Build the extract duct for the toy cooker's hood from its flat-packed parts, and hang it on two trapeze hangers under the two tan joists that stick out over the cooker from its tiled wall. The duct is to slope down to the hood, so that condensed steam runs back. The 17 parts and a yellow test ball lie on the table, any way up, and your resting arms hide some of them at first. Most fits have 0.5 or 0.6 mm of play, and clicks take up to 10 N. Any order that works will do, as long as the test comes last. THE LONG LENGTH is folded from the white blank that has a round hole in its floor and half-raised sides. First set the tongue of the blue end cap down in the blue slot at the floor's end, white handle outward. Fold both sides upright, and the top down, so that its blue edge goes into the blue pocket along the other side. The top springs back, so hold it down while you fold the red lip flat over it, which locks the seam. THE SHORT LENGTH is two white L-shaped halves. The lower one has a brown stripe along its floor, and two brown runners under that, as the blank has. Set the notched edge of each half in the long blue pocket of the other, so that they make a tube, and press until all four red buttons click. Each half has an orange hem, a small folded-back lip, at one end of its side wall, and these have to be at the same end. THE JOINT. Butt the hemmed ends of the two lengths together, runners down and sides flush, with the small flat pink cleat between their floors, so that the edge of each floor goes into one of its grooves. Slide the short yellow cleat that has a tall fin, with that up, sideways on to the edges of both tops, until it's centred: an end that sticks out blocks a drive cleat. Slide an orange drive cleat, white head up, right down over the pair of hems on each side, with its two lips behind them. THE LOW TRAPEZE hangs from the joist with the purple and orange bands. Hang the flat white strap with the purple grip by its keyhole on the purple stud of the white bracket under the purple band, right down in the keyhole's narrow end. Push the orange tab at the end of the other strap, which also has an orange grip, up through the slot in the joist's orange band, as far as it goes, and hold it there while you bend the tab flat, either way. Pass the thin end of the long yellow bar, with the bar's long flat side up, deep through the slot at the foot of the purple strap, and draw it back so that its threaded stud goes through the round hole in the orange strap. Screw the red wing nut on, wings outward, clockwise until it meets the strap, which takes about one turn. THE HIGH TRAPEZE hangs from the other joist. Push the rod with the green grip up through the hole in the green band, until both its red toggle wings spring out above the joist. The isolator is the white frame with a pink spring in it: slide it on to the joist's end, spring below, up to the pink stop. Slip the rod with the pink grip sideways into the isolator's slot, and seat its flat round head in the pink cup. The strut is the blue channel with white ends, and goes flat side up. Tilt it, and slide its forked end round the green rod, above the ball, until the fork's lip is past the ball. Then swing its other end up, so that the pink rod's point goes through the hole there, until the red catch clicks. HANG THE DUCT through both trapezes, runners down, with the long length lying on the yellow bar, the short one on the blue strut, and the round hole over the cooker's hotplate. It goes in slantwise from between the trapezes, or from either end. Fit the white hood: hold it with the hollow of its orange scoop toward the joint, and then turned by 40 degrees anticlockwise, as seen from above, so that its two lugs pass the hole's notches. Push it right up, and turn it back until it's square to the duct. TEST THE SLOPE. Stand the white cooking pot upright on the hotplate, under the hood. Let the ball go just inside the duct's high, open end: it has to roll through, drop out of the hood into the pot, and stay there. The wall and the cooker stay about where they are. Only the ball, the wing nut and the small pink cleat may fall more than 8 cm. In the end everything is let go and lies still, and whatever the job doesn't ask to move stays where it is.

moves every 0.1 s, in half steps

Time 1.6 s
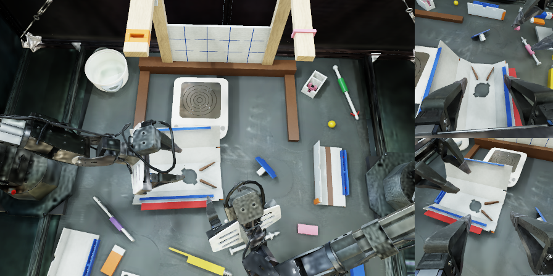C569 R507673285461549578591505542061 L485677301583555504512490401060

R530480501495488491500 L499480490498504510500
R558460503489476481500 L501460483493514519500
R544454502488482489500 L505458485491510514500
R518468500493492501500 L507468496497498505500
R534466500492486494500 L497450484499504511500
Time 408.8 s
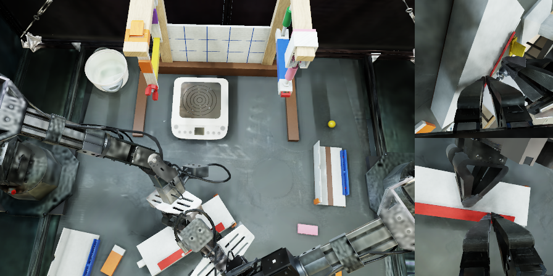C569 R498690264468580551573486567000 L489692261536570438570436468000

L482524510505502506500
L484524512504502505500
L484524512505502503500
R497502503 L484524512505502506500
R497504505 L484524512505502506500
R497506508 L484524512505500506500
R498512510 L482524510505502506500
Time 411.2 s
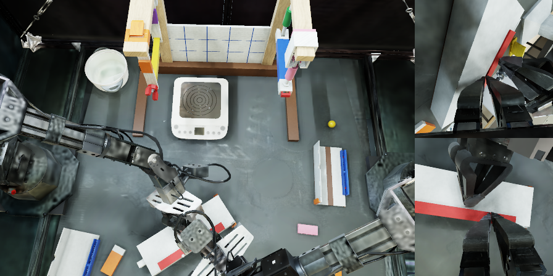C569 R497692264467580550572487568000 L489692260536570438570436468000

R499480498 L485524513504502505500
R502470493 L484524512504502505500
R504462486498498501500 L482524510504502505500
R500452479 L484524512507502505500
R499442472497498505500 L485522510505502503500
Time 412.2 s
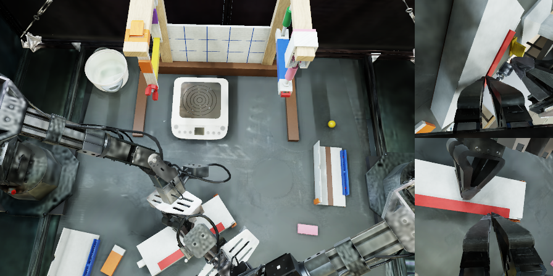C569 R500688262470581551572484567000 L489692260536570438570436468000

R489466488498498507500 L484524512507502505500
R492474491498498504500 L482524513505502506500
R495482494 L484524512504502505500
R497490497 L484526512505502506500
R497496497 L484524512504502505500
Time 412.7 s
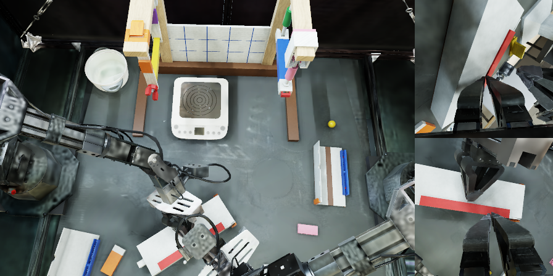C569 R499684261468580550572487568000 L489692260536570438570436468000

L484524512504502505500
L484524512504502505500
L484524512505502506500
L484522512507502505500
L488510508504500505500
L491496505503500503500
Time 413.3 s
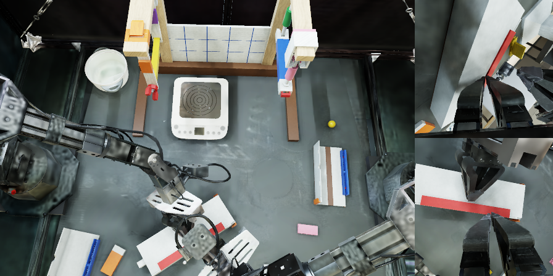C569 R499684261468580550572487568000 L489692261535570438571437468000

L494484505501502502500
L497472505500502497500
L498460510
L499452517
L496450522
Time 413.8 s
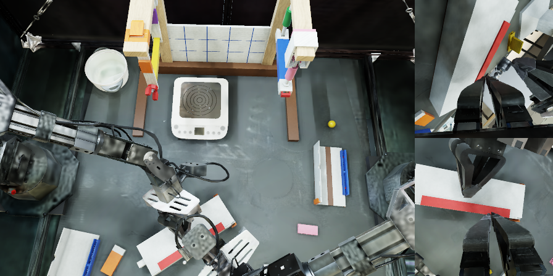C569 R499684261468580550572487568000 L487687260534570438571437467000

L497450527
L500466524
L502480517
L505490515
L505490512
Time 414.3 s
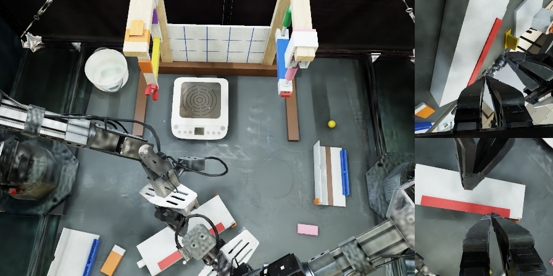C569 R499684261468580550572487568000 L486683262534570437570437467000

L505490512
L505492512
L505492509
L501496507
hold
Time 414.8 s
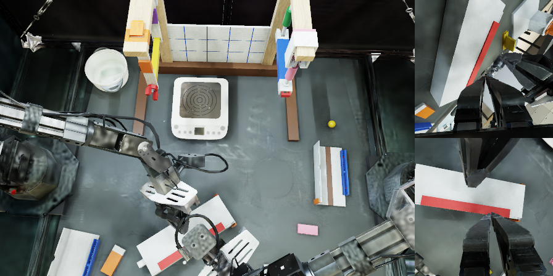C569 R499684261468580550572487568000 L487682264535570438570436468000

hold
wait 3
R501492502501502513515 L481482509511512501515
R501480502500504524515 L463462516523524499515
R487466501497504537525 L457450521530532495526
R477456498496502541515 L453448522532534494517
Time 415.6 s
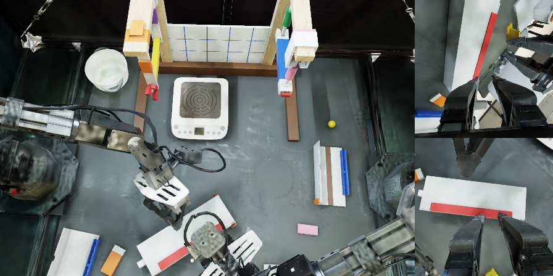C569 R497681261457575550576499565024 L481675267528577443564441451025

R469454498493502543521 L450450522533534495524
R467452499491500542515 L453448522534534494516
R468454496490498540522 L452450521534534494523
R469452492487496540515 L453448519532534494516
R470452489484494540512 L452448521533534495508
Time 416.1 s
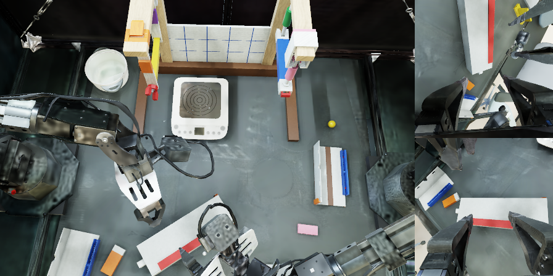C569 R490672260437563545573527563055 L471665271520588456548452426058

R471452485483494539505 L453448522533534495500
R473454484482492537500 L453450519533534495500
R477454483481488536500 L455450521533532495500
R480458483478486532500 L456450522533534495500
R482456479474484531500 L456448522533534495500
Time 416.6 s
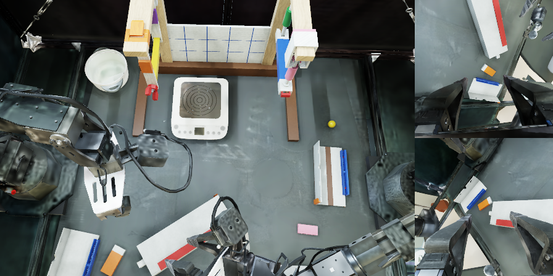C569 R483660253417547528554561558060 L458652277514596477523474406059

R486464478473484526500 L456450522534534497500
R492466475472482522500 L455450521534534497500
R499472472472478516500 L456450522533536495500
R505478469471478512500 L457448524533536495500
R513488470470476508500 L476468515521522497500
